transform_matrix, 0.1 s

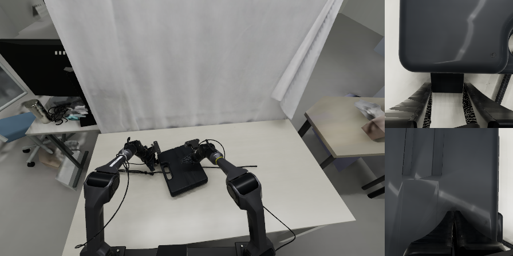R 446 -57 77, 29 31 -91, 40 -90 -18, 0. L 460 156 34, 15 -31 -94, -93 -37 -3, 31. Camera -62 -34 939, 65 -3 -76, -3 -100 1
right matrix: 0.868 0.401 0.292 0.446 0.312 -0.899 0.307 -0.057 0.386 -0.175 -0.906 0.077; gripper: 0.000
left matrix: 0.344 -0.927 0.150 0.460 -0.875 -0.374 -0.306 0.156 0.340 -0.026 -0.940 0.034; gripper: 0.031

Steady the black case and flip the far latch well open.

right matrix: 0.878 0.396 0.269 0.441 0.316 -0.901 0.297 -0.061 0.360 -0.176 -0.916 0.068
left matrix: 0.395 -0.915 0.077 0.459 -0.906 -0.402 -0.135 0.159 0.154 -0.016 -0.988 0.039; gripper: 0.000
